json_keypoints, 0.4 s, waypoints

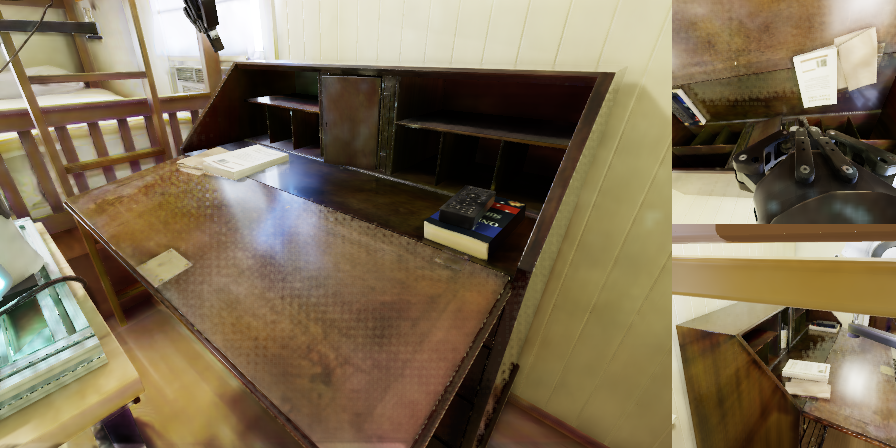R 478 62 297, 33 -14 -94, 17 98 -9, 0. Camera 68 -662 287, 64 60 -47, 68 -73 -1
{"arm": {"points": [438.8, 78.3, 409.0, 476.1, 51.8, 297.6, 479.6, 71.6, 295.9]}}

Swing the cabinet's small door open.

{"arm": {"points": [582.5, 51.3, 337.6, 639.4, 13.2, 238.6, 647.4, 31.5, 238.1]}}
